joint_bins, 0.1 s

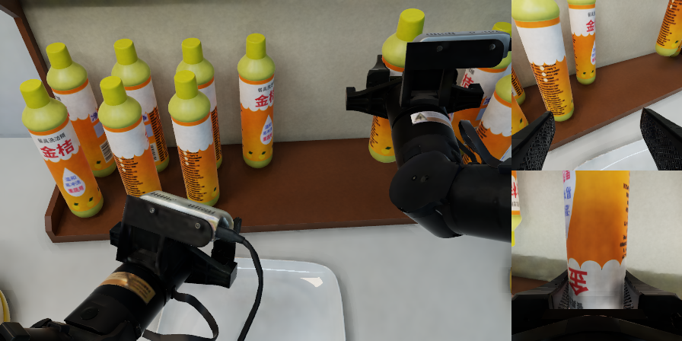R joints 32 103 -59 55 -52 -44, 479 -148 254, 99 -11 -5, 11 99 -8, 45. L joints -39 89 -24 -21 -45 8, 331 99 144, 88 -36 -31, -38 -92 -1, 77. Camera 22 32 550, 69 0 -72, -1 -100 -1

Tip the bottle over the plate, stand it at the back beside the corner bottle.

123 137 119 136 130 122 0 120 150 98 99 124 145 201
